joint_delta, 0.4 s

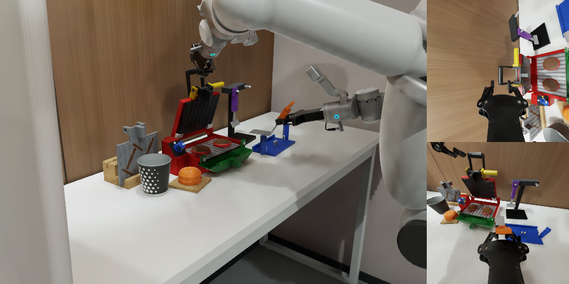R joints 7 43 -39 -126 47 24 -42, 475 -117 131, 93 22 -29, 24 -97 3, 16. L joints -113 36 117 -87 -38 13 -12, 648 61 298, 75 -49 -44, -50 0 -86, 38. Camera -152 909 467, 62 -71 -32, -75 -66 0

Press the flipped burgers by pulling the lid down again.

R480527519490516479517484 L500498499501499500500501
